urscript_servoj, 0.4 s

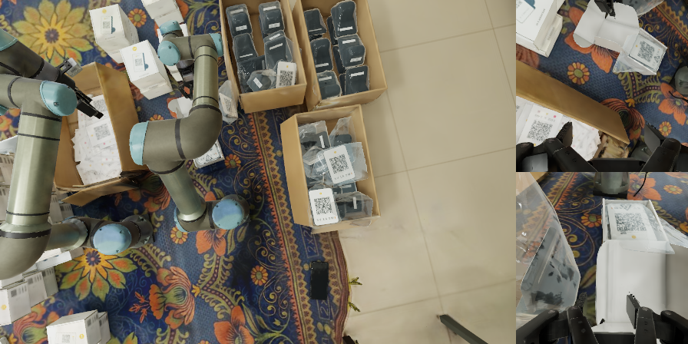R joints 83 -55 79 -75 -99 -10, 516 -198 98, -64 -8 -76, -13 99 1, 52. L joints 69 -87 81 -74 -104 -142, 457 126 364, -27 -16 -95, -80 -52 31, 88. Camera 68 -365 1240, 7 -1 -100, -21 -98 0
servoj([1.4556, -0.9641, 1.3807, -1.3081, -1.7323, -0.1783]) # right
rq_move(103) # right
servoj([1.2001, -1.5116, 1.4140, -1.2871, -1.8170, -2.4819]) # left
rq_move(0) # left

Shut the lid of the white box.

servoj([1.4486, -0.9906, 1.4315, -1.3533, -1.7344, -0.1786]) # right
rq_move(254) # right
rq_move(1) # left
